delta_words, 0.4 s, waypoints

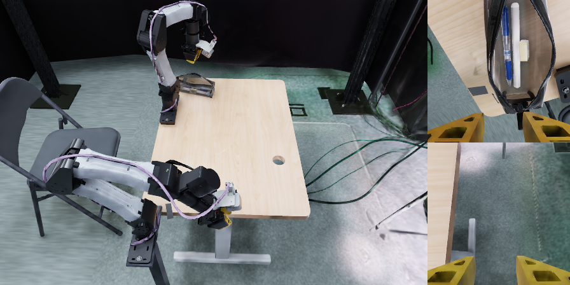R 41 814 462, 69 72 -2, -4 1 -100, 29. L -92 784 1263, 0 100 -1, -38 -1 -93, 28. Camera 953, 0 73 68, 100 0 0

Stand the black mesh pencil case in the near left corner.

R right 0 open 1 L right 1 up 3 near 3 tipaway 0 close 1
